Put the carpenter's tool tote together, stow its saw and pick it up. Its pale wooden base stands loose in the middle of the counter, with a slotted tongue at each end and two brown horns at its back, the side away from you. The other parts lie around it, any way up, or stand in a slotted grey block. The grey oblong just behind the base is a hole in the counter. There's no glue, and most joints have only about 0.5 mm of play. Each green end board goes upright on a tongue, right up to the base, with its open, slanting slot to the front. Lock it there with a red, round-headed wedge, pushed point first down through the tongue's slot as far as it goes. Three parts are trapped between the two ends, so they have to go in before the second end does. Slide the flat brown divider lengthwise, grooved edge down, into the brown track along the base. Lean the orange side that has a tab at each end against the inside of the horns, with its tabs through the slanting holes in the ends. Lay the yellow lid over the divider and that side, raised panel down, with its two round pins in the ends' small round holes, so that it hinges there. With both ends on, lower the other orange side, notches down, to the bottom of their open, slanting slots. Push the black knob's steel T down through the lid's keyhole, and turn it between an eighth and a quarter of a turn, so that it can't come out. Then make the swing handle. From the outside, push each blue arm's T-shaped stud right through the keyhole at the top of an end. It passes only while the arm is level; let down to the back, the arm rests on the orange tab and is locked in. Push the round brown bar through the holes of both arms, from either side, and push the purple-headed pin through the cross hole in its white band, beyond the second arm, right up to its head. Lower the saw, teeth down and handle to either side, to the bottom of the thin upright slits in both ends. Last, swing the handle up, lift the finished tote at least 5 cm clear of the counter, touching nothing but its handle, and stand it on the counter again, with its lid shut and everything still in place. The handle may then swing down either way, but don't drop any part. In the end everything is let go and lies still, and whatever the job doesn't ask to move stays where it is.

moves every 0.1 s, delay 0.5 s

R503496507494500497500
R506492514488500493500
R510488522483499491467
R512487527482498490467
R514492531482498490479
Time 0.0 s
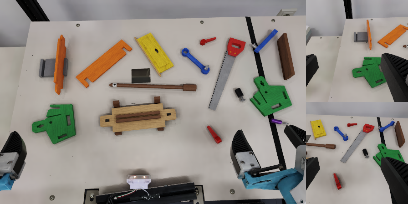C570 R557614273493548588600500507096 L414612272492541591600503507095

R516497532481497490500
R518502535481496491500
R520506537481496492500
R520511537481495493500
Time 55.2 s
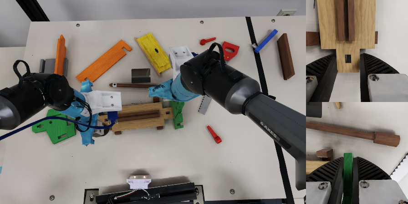C570 R513648305491598520599507512010 L464657289528596502513498401032

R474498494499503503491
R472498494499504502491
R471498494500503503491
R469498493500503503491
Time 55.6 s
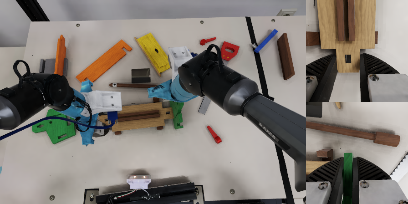C570 R513648305493598521599505512010 L464657289528596502513498401032

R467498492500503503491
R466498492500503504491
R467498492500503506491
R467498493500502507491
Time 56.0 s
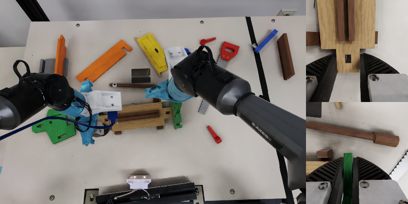C570 R513648305497598521599500512010 L464657289528596502514498401032

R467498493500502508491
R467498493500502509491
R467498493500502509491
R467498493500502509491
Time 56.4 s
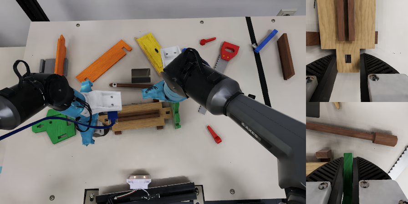C570 R512647305503598522599494511010 L464657289528596502514498401032

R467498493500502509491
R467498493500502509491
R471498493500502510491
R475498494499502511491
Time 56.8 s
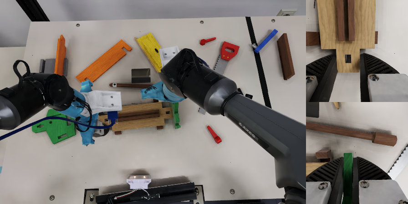C570 R512647305505597522599493511010 L464657289528596502514498401032

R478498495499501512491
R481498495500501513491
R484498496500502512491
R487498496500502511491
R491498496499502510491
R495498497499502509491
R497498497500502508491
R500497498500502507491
